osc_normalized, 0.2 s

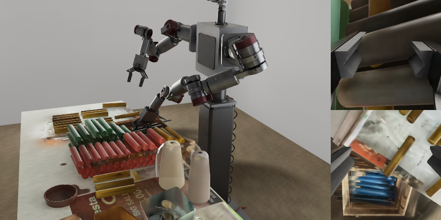R 310 -473 256, 31 2 -95, 63 -76 19, 82. L 386 -140 67, 31 -48 -82, -95 -12 -30, 42. Camera 894 1739 911, -32 -88 -34, -94 34 0

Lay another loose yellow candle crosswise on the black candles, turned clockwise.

[0.000, 0.000, 0.000, 0.000, 0.000, 0.000, -0.99, -0.004, 0.021, 0.229, -0.001, 0.001, 0.002, 0.00]
